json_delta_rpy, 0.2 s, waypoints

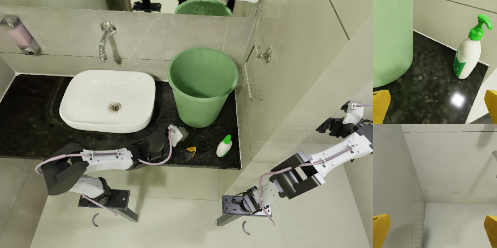R 279 -580 305, 84 3 -54, 3 -100 -2, 94. L 229 -36 156, 51 -77 -37, -81 -58 8, 94. Camera -172 -35 995, 50 0 -87, 5 -100 2

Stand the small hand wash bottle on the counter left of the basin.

{"right": {"position": {"x": 0.0, "y": 0.0, "z": 0.1}}, "left": {"position": {"x": -14.3, "y": -30.4, "z": -19.8}, "rotation": {"roll": -0.6, "pitch": -3.2, "yaw": -4.4}}}
